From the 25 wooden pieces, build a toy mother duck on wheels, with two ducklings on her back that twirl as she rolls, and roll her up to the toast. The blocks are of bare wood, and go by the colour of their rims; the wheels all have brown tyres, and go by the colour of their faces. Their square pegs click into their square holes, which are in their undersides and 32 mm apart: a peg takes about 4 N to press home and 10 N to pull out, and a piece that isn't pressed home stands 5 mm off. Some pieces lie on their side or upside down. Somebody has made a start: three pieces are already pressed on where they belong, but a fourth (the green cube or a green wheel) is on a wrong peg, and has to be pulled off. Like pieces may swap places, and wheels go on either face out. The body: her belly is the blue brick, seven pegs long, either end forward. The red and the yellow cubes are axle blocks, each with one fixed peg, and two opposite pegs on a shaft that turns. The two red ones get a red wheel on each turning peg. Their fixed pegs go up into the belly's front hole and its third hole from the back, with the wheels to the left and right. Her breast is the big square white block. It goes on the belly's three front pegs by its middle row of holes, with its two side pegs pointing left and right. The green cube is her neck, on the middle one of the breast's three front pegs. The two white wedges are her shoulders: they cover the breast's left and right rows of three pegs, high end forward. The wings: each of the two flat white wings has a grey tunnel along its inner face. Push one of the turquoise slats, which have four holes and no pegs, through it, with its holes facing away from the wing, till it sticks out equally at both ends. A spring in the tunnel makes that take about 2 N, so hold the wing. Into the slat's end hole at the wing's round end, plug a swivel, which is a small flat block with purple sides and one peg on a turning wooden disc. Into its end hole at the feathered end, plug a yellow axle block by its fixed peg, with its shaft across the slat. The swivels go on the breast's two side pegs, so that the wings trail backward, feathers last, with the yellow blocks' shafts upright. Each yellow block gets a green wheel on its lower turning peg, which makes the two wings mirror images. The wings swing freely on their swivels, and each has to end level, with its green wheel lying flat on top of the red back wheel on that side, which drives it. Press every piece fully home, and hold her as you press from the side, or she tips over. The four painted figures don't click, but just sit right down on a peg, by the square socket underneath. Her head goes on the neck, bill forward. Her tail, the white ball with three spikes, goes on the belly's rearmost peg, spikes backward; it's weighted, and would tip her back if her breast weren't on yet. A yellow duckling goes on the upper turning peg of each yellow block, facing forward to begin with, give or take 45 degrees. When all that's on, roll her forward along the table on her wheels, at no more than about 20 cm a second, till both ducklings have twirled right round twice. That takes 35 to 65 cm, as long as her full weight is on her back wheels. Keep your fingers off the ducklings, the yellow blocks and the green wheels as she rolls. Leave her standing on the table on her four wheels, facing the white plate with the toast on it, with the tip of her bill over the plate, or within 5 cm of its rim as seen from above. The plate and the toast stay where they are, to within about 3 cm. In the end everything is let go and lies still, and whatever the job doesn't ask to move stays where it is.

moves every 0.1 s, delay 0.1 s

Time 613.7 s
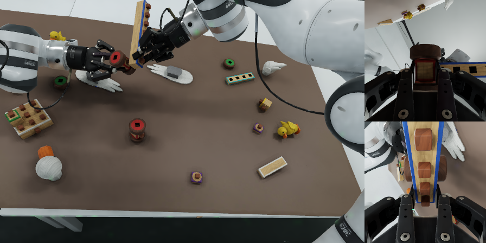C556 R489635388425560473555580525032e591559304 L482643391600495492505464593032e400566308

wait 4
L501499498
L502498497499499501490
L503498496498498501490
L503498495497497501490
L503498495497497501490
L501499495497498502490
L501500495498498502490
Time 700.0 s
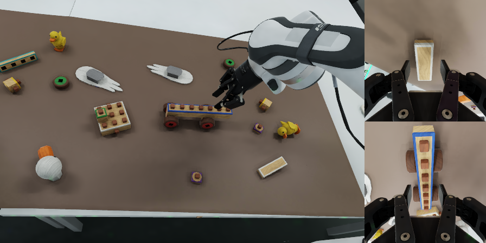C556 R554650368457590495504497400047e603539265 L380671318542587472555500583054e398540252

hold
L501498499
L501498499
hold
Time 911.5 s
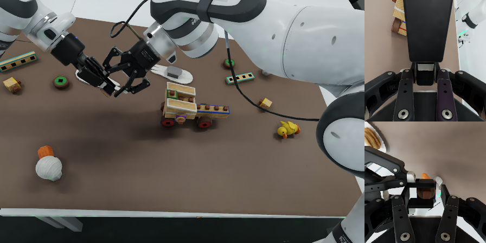C556 R472637360433561458573562472047e583555296 L476639360573561470509449415031e408544274

R542461512502502497460
R558461509506506493460 L502489501500499501490
R571466505510510489470 L503480502499498503490
R584479500516515484486 L511463507497494509490
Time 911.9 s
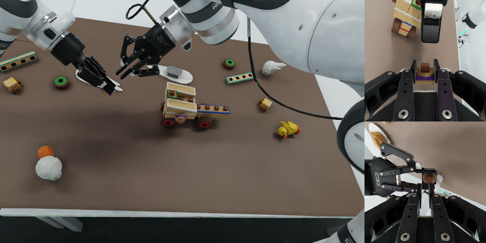C556 R484625365431564465573562471005e589549288 L476638360573561471509449415031e408544273

R592490498521520480495 L520450512495490515490
R593504496523522478500 L539454524494485522490
R592513494523523478500 L554464533493481527490
R585529494520520481500 L569481543492477530490
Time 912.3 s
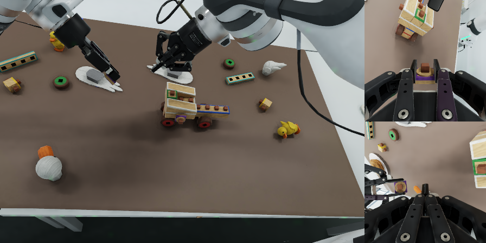C556 R508623368440580495577556468000e597540269 L483625364563574477531448420031e410543270

R578542497518517484500 L577495550492475532490
R564546499513512488500 L582505558493472531490
R551544501510509490500 L585511564494470530490
R532530503507504493500 L582518565496469529490
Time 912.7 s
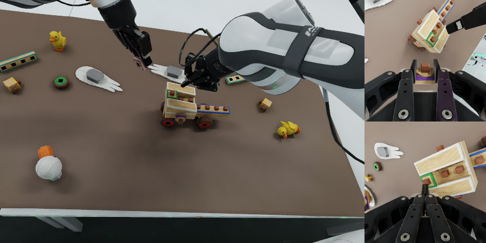C556 R528637366450585517577552463000e602538255 L504620375540591488567462437031e420548278

R518517504505501495500 L575522560497471527490
R507504505503500497500 L555521546497479519490
R502502506503499498500 L540538537498481517490
R500505506502499499500 L528553531499481517490
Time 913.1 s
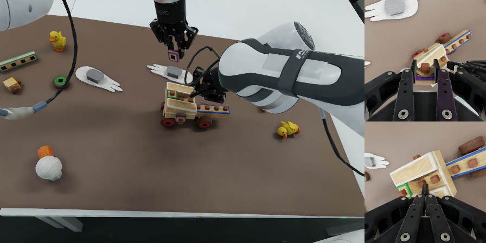C556 R533643366454586520578550462000e603538254 L522626388521598494588478457031e435562294

R499508506 L519572523501481517490
R497509506 L516584516502482516490
R495505507 L512581510502485514490
R494502508 L510572509503487512490
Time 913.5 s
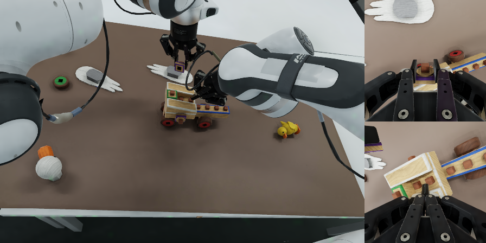C556 R535645365455587521578550462000e603538254 L526647392507600497596493473031e445574300

R493500509 L507548506502491508490
R492500510 L505528503502494506490
R492500510 L503513496502497504490
R493500509 L502506489502498503490
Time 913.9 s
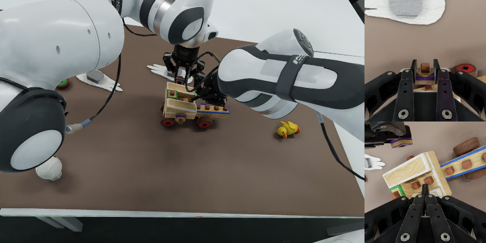C556 R534645365455587521578550463000e602538255 L528658392502600499598498479031e449579301

R494500509 L501505486501498502490
R496499508 L499506484501498503490
R498499506 L496506487500498503490
R500499503 L495506491500498503490
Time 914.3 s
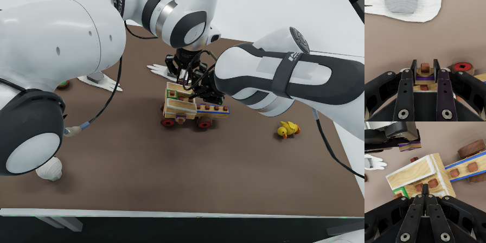C556 R532645367454586521579550464000e602538256 L529658390502600499598498479031e449577300

L495507495500498503490
R501499498 L496507496501498503490
R501499497 L496508497501498503490
R501499497 L498506497
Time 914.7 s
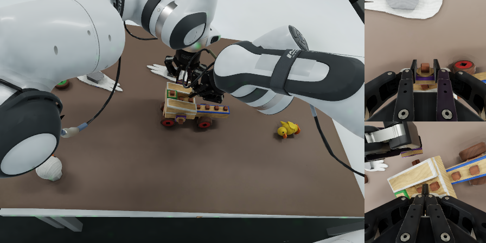C556 R532645368454586521579550464000e601538257 L528659389501600500598499480031e449576299

R501499497 L499503498
R501499497 L499501499
R501499497
R501499497
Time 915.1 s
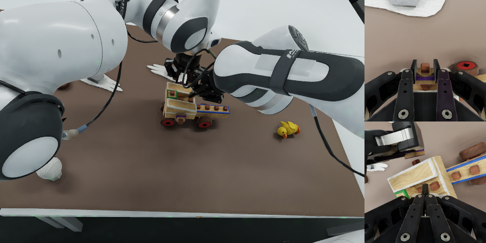C556 R532645368454586521579550464000e601538257 L528660388499600500598501481031e449576298

R501499498
R501499498
R501499498
R501499498
R501499497
R501499498
R501499498
R501499498
R501499498
R501499498
R501499498
hold
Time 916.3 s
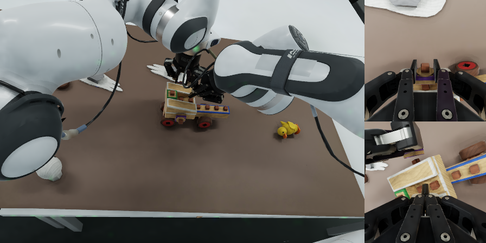C556 R533645368454586521579550464000e601538257 L528659388499600500598501481031e449576298

hold
hold
hold
hold
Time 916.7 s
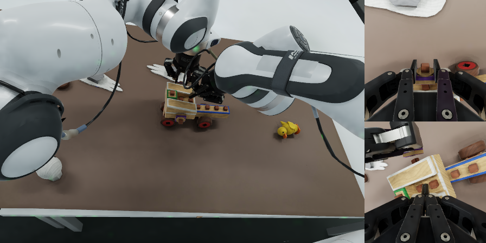C556 R533645367454587521579550464000e602538256 L528659388499600500598501481031e449576298

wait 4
R500503501
R500506502
R500508502
R500510503501499499500
R500512504
R499513505
R500517505
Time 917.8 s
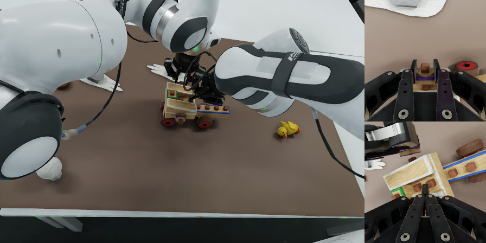C556 R533647366454587520579550464000e602538257 L528659388499600500598501481031e449576298

R500521505500499499500
R500524504
R500528503499499497500
R500528503499499497500
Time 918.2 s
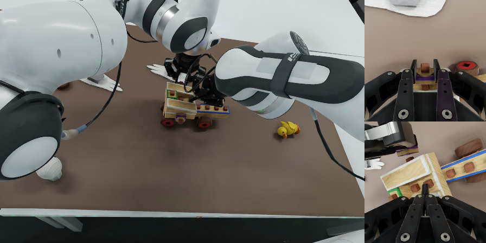C556 R534648366454586520578550464000e601538257 L528659388499600500598501481031e449576298

R500530501498499497500
R500532500498498497500
R501535499497498497500
R501538498497498496500
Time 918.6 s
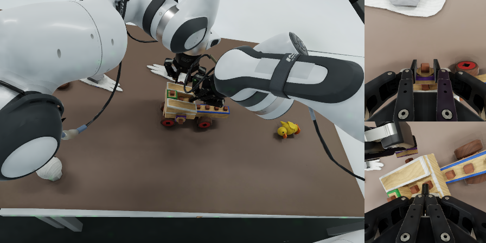C556 R534648366454586521579550464000e601538257 L528659388499600500598501481031e449576298

R502541498496498496500
R502544497496498496500
R502545496496498496500
R502545496496498496500
R502545496496498495500
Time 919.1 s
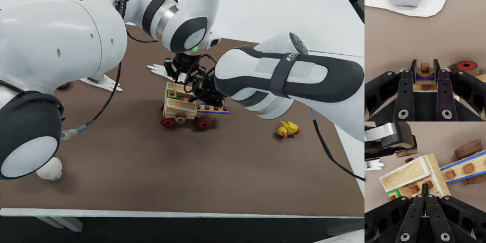C556 R534648366454586521578551464000e601538257 L528659388499600500598501481031e449576298

R503545496496498495500
R503545496496498495500
R503545496496498495500
R503545496496498495500
R503545496496498495500
R503545496496498495500
R503545496496498495500
R503545496496498495500
R503545496496498495500
R503545496496498495500
R503545496496498495500
R503545496496498495500 L500500498
R503545496496498495500 L501501496499501500490
R503545496496498495500 L500501494
R503545496496498495500 L500501493
R503545496496498495500 L499500492
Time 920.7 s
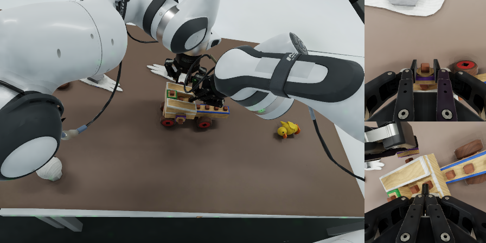C556 R534648366454586521578551464000e601538257 L529660387499600500598500481031e449576298

R503545496496498495500 L498500491
R503545496496498495500 L498499492
R503545496496498495500 L497498493
R503545496496498495500 L497496494
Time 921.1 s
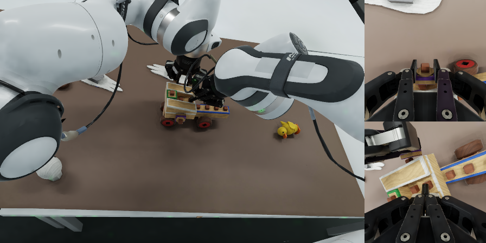C556 R534648366454586521578551464000e601538257 L529661386500600499598500480031e449575298

R503545496496498495500 L497496495
R503545496496498495500 L497496495
R503545496496498495500 L497497495
R503545496496498495500 L497498495
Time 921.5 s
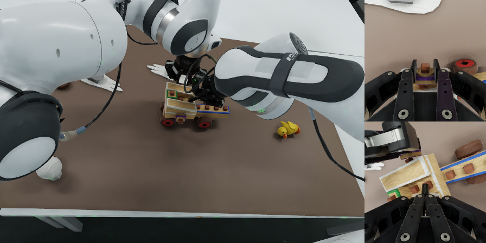C556 R534648366454586521578551464000e601538257 L529660386500600500598500480031e449575298

R503545496496498495500 L497499495
R503545496496498495500 L498500496
R503545497496498495500 L499501496
R503546497496498495500 L499501496
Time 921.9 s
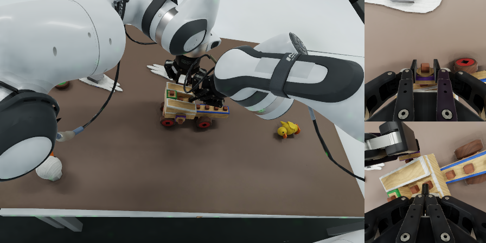C556 R534648366454586521578551464000e601538257 L528659386500600500598500480031e448574297

R503545497496498495500 L496501497499498500490
R503546497496498495500 L493501497499496500490
R503546497496498495500 L493501497499496500490
R504545497496498495500 L491501497499495501490
R504546497496498495500 L490502497499493501490
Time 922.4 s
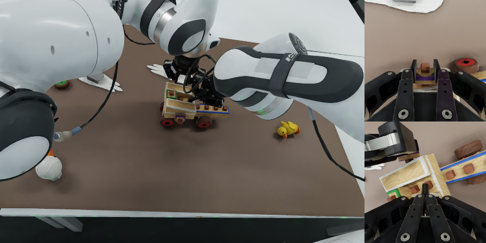C556 R533648366454586521579551464000e601538257 L527659386500600501598500481031e448573297

R505546497495499495500 L491502497499494501490
R506546497495499495500 L493502498499495500490
R506546497495499495500 L496501498499496500490
R507545497495499495500 L497501499499497500490
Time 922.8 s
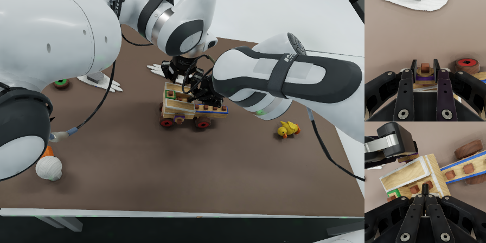C556 R533648366454586521579551465000e601538257 L526659385500600501599500484031e447571296

R507545497495499495500 L497501499499497500490
R507545497495499495500 L497501499499497500490
R507545497495499495500 L497501499499497500490
R507545497495499495500 L497501499
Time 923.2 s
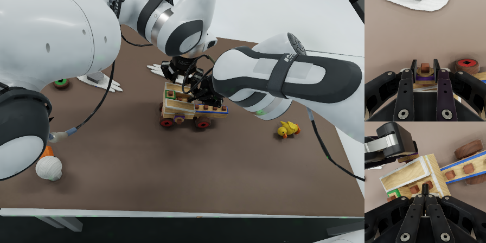C556 R533648366454586521579551465000e601538257 L526659385500600501599500485031e447571296

R507545497495499495500 L497501499
R507545497495499495500 L496501499498495501490
R507545497495499495500 L495502499498493501490
R507545497495499495500 L495502499498490501490
